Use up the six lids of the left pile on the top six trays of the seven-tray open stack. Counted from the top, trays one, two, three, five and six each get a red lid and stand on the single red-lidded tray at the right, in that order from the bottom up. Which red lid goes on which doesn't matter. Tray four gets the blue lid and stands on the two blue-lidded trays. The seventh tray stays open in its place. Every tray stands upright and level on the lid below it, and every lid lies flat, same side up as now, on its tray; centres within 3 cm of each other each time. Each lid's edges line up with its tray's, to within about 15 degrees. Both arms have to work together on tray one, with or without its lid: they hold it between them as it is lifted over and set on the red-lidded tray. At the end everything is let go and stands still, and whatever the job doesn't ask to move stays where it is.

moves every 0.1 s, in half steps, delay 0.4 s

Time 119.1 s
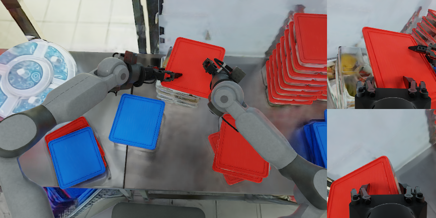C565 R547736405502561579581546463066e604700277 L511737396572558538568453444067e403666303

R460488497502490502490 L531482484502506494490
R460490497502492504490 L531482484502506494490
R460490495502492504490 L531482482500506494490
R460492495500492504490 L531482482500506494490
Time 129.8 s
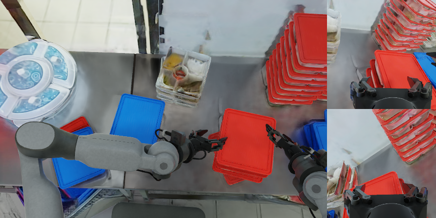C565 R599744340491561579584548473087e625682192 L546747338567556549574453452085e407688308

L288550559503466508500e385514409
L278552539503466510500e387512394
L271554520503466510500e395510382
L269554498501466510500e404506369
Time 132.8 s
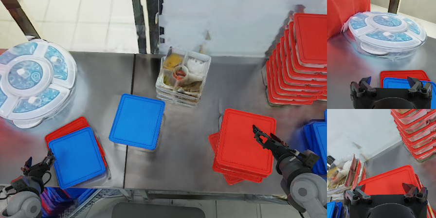C565 R586744340486558580587546482087e625683194 L375779327478559578591483538085e350686204

R423508496502484500488
R423508496504484500490
R427508496504486498493
R425514494502486498488
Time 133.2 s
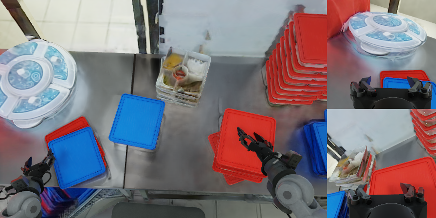C565 R571745339479557580589545491077e626684198 L375779327478559578591483538085e350686204

R421518494502486498489
R419520494502486498492
R419524492502484500489
R421528494502484500491
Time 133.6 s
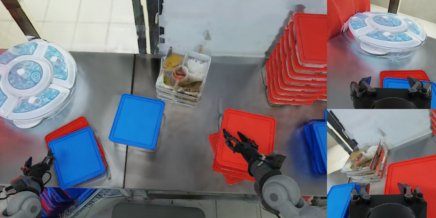C565 R558746339473555579590543501065e627686203 L375779327478559578591483538085e350686204

R427528494502486498494
R425528492502486498489
R423528492502486500490
R427528492500486500493
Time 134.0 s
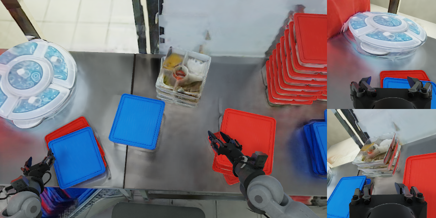C565 R543749338466553577590542510052e628689212 L375779327478559578591483538085e350686204

R425528492502486498489
R425528494502486498491
R427528492500486500494
R429528495502486500500
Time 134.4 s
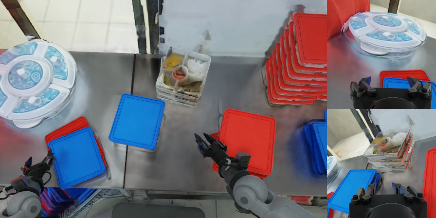C565 R530753337460552575590540519040e628694222 L375779327478559578591483538085e350686204

R425528496504486498500
R427528494502488498500
R425526492502486500500
R425528492502486500500
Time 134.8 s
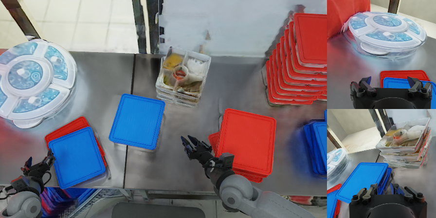C565 R516758337454551573588538528031e626700233 L375779327478559578591483538085e350686204

R429528493502486498500e475522560
R427528494502486498500e471522560
R427524496502486498500
R429524493502486498500
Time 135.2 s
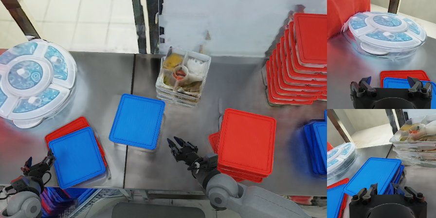C565 R503762336449550570586536537031e623706244 L375779327478559578591483538085e350686204

R429526493502486498500
R425528494502486498500
R429526493502488498500
R427526492504486498500
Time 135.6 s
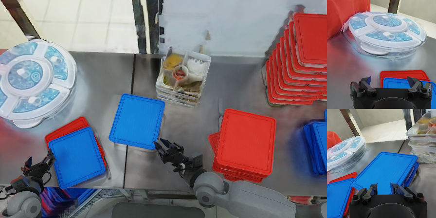C565 R490767335444550566583533545031e617711255 L375779327478559578591483538085e350686204

R425528492504486498500
R429528491502486498500
R429528491502486498500
R427528492502486498500
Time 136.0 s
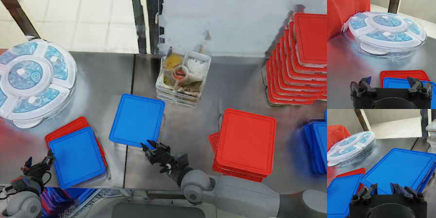C565 R476771335439549562579531553031e609716265 L375779327478559578591483538085e350686204

R423530490502486498500
R425534492502486500500
R429540491502486500500
R435546491502488498500e446516534
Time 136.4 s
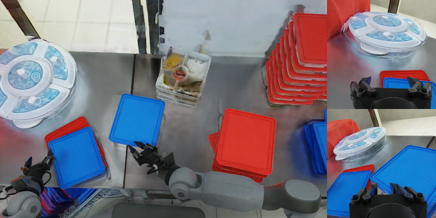C565 R463776334435549558574528561031e601721273 L375779327478559578591483538085e350686204

R435548491504488498500e444516534
R433548493504488498500
R441544495502488498500
R447540492502490498500
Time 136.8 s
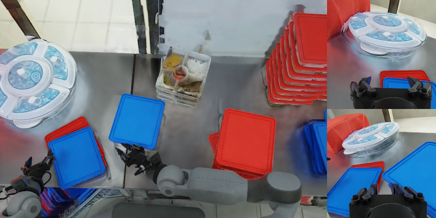C565 R450783333430549552569526568031e591725279 L375779327478559578591483538085e350686204

R457534493502492498500
R463528491500494498500
R471522494500494498500
R477520494
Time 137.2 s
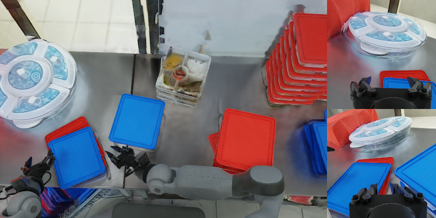C565 R438791333427548548564524573031e581728284 L375779327478559578591483538085e350686204

R484518497502496500500
R484514495
R488512495
R488510495
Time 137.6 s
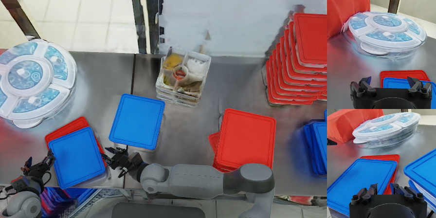C565 R432796332426549545561522576031e575730286 L375779327478559578591483538085e350686204

R490512497500498498500
R490512497
R490510497500496500500
R494506496
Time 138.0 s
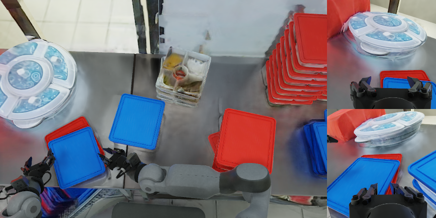C565 R429798332425549545560522577031e573731287 L375779327478559578591483538085e350686204

R498504498
R498502496
R498502496
hold
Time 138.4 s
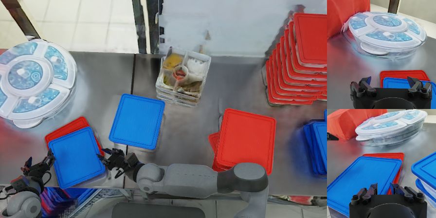C565 R428799332424549544559522578031e571732287 L375779327478559578591483538085e350686204

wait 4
R500504500 L500512500500500500460
R500506500 L500524500500500500460
R502508500 L502534498498500500461
R500506500 L500532498498500500480
R500506500 L498532498498500500491
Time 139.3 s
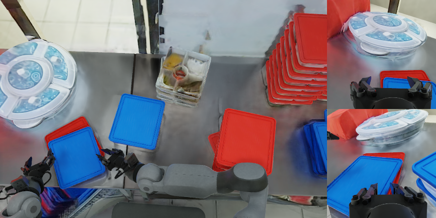C565 R427799331424549543559522578031e571732287 L375779327478559578591483538080e350686205

R500506500 L498532498
R500508498 L500534498
R500508500 L500532500
R500508500 L500532498
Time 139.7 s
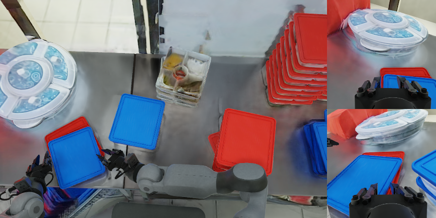C565 R428800332424549543559522578031e571732287 L375784327478559578591483538038e349687209

R500506500 L500532498
R500506498 L500534498
R500506498 L498532500
R500508500 L498532498
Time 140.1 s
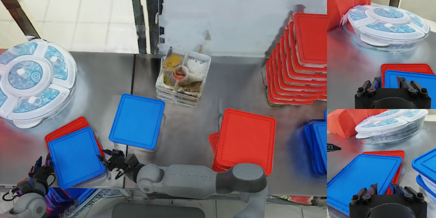C565 R428802331424549543559522578031e571733287 L375790327478559577591483538036e348687214

R500508500 L498534498
R500506500 L498534498
R500506500 L498532498
R500506500e501512492 L498532496
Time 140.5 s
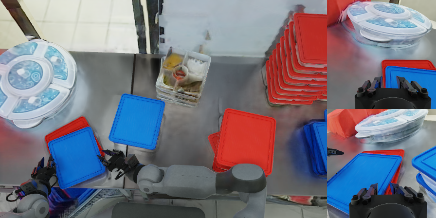C565 R428803331424549543559522578031e570733287 L375796327479559578591483538036e348688220

R500508500e501512492 L500534496
R502504502 L498522498
R500508502 L500518500
R498512502 L502518500
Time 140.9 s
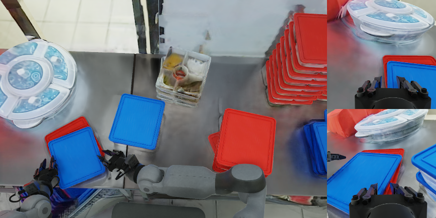C565 R427804331424549543559521578031e570734287 L375801327479559578591483538036e348689226

R490514497 L510518503
R483512491 L514514505
R479506492 L516508505
R479502494 L516506503
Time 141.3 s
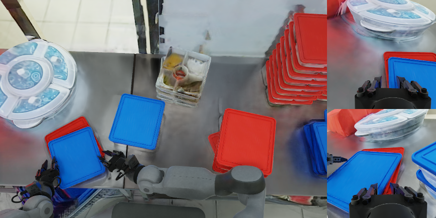C565 R427806331424549543559521578031e570736286 L375805327478559578591483538036e348690231

R482500497 L518504501
R482500495 L522502500
R488492495 L520496498
R491484491 L520488498
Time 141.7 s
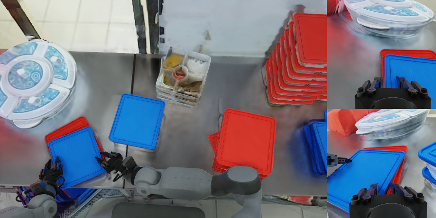C565 R424807330424549543559521578031e567737286 L378807328478559578591483538036e348692236

R500444496500500502500e516490501 L529446508
R508402503e529474508 L536406521502506498500
R523386518500504504500 L551392540506508498500
R534392525500506504500 L564398547506510496500
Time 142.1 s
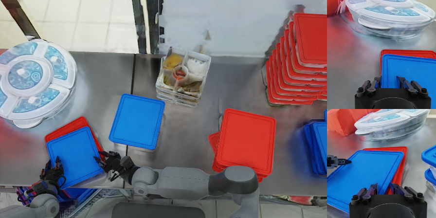C565 R423807331425550544560521578031e566737286 L378807328476560577590485540036e348692236

R538398527502506502500 L570404549504512496500
R540400525502506502500 L570404547504512498500
R546406528500508502500 L576412554504514498500
R553416532500510502500 L585422558504514496500
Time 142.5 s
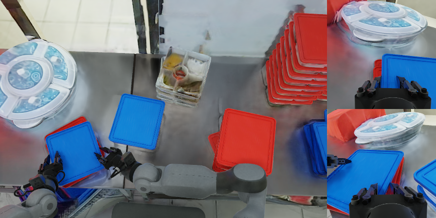C565 R428792333427550546562521576031e571732287 L382792331478560577591486538037e348690226

R557422536500510502500 L589428563504516496500
R559424536500510500500 L591430561502516498500
R559422538500510500500 L591428561502516498500
R557422536500510502500 L591428561504516498500
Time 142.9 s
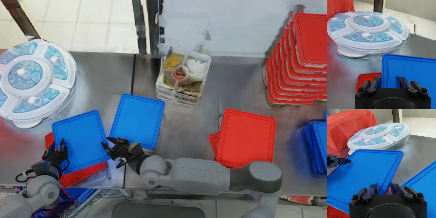C565 R438776339431551551567521571031e580725287 L393776341483560578593485532037e348690226

R557422536500510502500 L591430561504516498500
R555424534500510502500e535452491 L589432561502518498500
R555422534500510502500e533450491 L589430561502518498500
R555420534502508500500 L589430559502516498500
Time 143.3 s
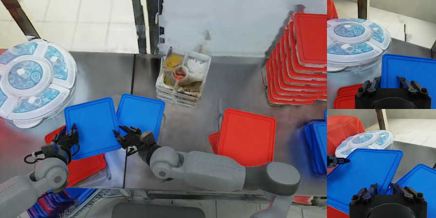C565 R452764348437553556574520564031e589717285 L407763352489560579596485525037e349690239

R555420536502508500500 L589430557502516498500
R553422536500510502500 L589430557504516498500
R534444525500506502500 L570452543504512498500
R517466515500502502500e512470495 L550474524502510498500
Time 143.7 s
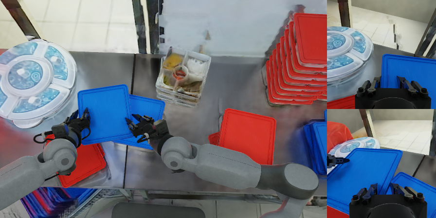C565 R466751356443554561580520557031e596709283 L421751364496560580597484516037e352687253

R508480505500502502500e508472497 L541490513498508500500
R511480507 L543488515500508498500
R508484505500500502500 L543486515500508498500
R508492505498500502500 L541494515500508498500
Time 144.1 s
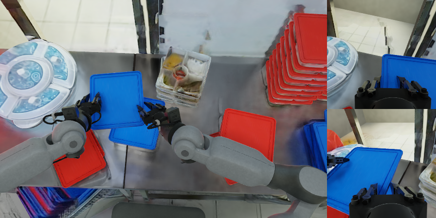C565 R476741363448555565584519551031e600703280 L433740374502559581598484510037e357683264

R509494507500502502500 L543496517502508498500
R509496507 L543502517502508498500
R509498507500502502500e506482496 L543504515500508498500
R508500505e506480498 L541504513500508498500
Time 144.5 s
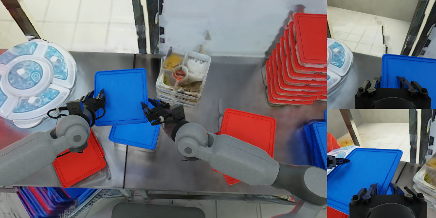C565 R480739365450555566585519549031e602699279 L437739378504560580598484507037e360682269

R509498507498500502500 L541504513500508498500
R511498509498502502500 L543504513500508498500
R511500509 L545504515500508498500
R511500507500502500500 L545504515500508498500
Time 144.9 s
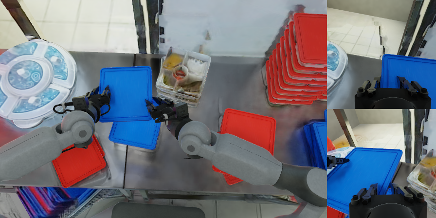C565 R484740368452555568587519546031e603698278 L441740382506559580599484505037e362682273

R509500507 L543504513500508498500
R506500506500500502500 L541504513500508498500
R506500506500500502500 L541502513500508498500
R504502506498502502500e504486498 L539502511500508500500
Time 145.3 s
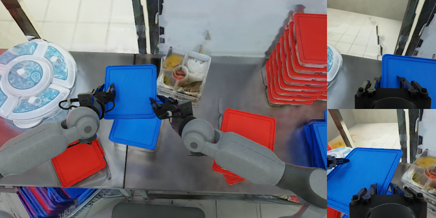C565 R489741370454556569588519544031e605697277 L446741385508559580599484503037e365682277

R502500506e502484500 L537502509500508498500
R502496504 L535502507500508498500
R502496504500500502500 L535502505500506498500
R502496504 L535502505500506498500
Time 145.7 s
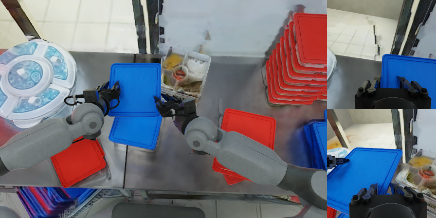C565 R492742373456556570589519542031e606697276 L450742389510559580599484500037e368682281

R496496500 L528500502500506498500
R496496500 L528500500500506498500
R496496500 L528500502
R498498500500500502500 L530500502500506500500
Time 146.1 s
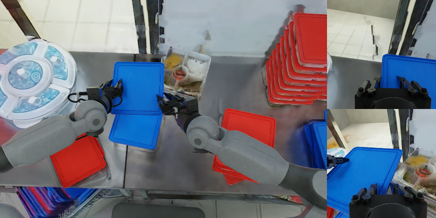C565 R495743374457557570590519540031e606695276 L453743391511559580599484498037e370682283

R496498500 L528500502500506500500
R496498500 L528500500500506498500
R496498500e500488502 L528502500500506498500
R496498500e500488502 L528502500
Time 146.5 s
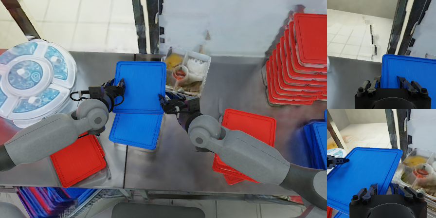C565 R496743375457557570590519539031e607695275 L454743392512559580599484497037e371682285

R496494500500500502500 L530500502
R496494500 L528500502500506498500
R496494500 L528500500500506498500
R496494500 L528500500
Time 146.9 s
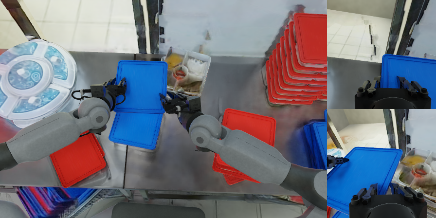C565 R497744376458557570590519539031e607695275 L456744393512559579599484497037e373682286

R496496500500500500500 L528500500
R496496500 L528500502500506498500
R492494499 L524500500
R490494497 L522498496
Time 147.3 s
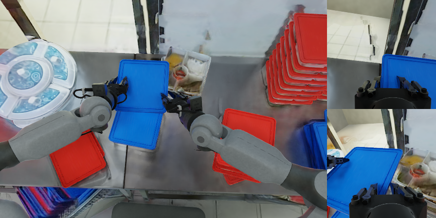C565 R499744377458557571591519538031e607694275 L457744395513559579599484496037e374682287

R488494497 L520498494
R488494497 L520498494
R488494497 L520498494
R488494497 L520498494
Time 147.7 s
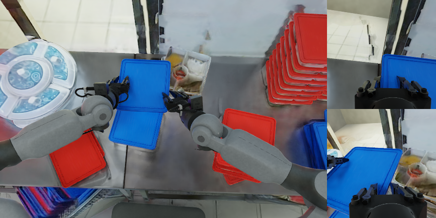C565 R500745377460557571591518537031e607694275 L459744395514559579599484495037e375682288

R488494497 L520498494
R488494497 L520498494
R488494497 L520498494
R496496502 L528500502
R504500506500500502500 L539504509500506498500
R511500509500502502500 L545504513500508498500
R511502509500502502500 L543504513500508498500
R509502509500502502500 L543504513500508498500
R509502509 L543506513500508498500
R509502509498502502500 L543504513500508498500
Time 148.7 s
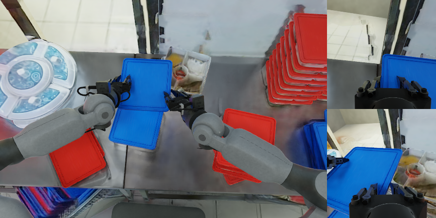C565 R502745379460558572592518536031e607694274 L461745397515559579598484494037e376682290

R511502509 L543504513500508498500
R511502511500502502500 L543504513500508500500
R511502511 L543504511500508500500
R509502509500502502500 L543504511500508498500
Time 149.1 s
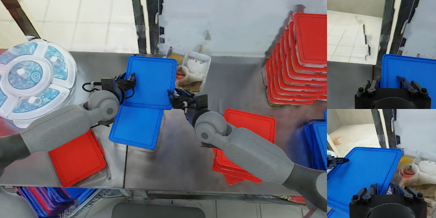C565 R506746381462558572592519533031e608694274 L465747401517559579598484491037e380683293

R509502509 L543506511500508498500
R509502509500502502500 L543506513500508498500
R511502511500502502500 L543506513500508498500
R509502509500502502500 L543506511500506498500
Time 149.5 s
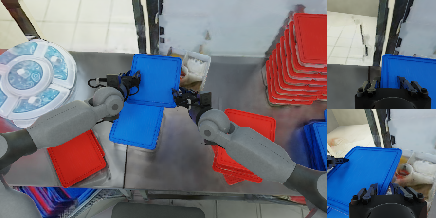C565 R510748384464558573593519531031e609695273 L470748405519559578598484489037e384683296

R511502511498502502500 L543504511500506498500
R511502511498502500500e500490502 L543504511500508498500
R509502511500502502500 L543504511500508498500
R507498511502502502500 L541504513500506498500
